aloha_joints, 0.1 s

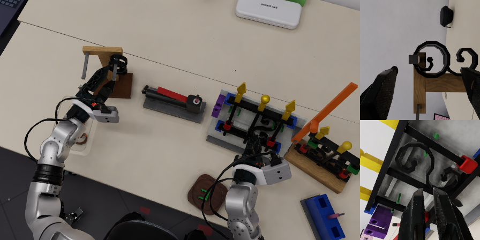R joints -29 -23 19 -30 82 -7 -70, 363 -128 147, 94 -6 -33, -32 -48 -82, 11. L joints -19 45 8 16 46 -25 -4, 403 268 155, 97 -24 1, 1 0 -100, 70. Camera 75 -34 922, 34 12 -93, 32 -95 0
[-0.338, 0.792, 0.140, 0.273, 0.802, -0.434, -0.068, 0.85, -0.500, -0.396, 0.338, -0.532, 1.434, -0.118, -1.222, 0.14]

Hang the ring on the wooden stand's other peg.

[-0.391, 0.774, 0.109, 0.321, 0.823, -0.415, -0.066, 0.85, -0.500, -0.396, 0.338, -0.532, 1.434, -0.118, -1.222, 0.14]
